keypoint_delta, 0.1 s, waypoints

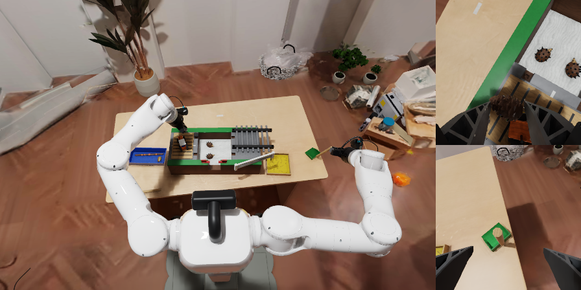R 555 1085 604, -5 75 65, 98 16 -12, 74. L -199 1060 747, 27 93 24, 50 8 -86, 31. Camera 1273, -2 86 52, 100 2 0

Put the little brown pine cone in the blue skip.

R499500500498500500507499500 L479499496496499512503501493
